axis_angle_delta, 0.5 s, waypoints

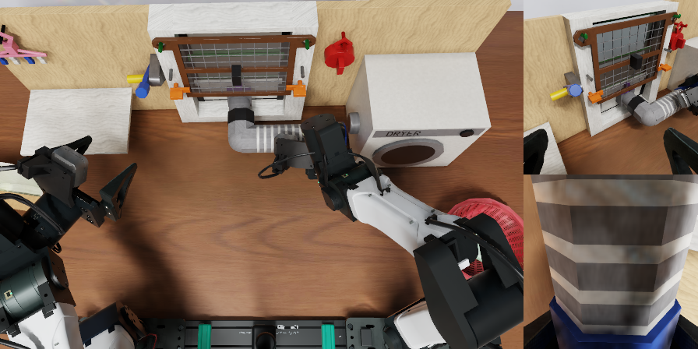R 382 -111 90, 71 2 -71, 71 1 71, 58. L 256 236 302, 84 -50 -20, -51 -86 -1, 81. Camera 13 8 914, 33 0 -94, 0 -100 0

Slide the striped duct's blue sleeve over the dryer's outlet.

right position: 0.4 0.2 0.1; rotation: 0.20 0.65 0.73 0.4; gripper: 1.7
left rotation: -0.35 -0.21 -0.91 0.1; gripper: 8.1
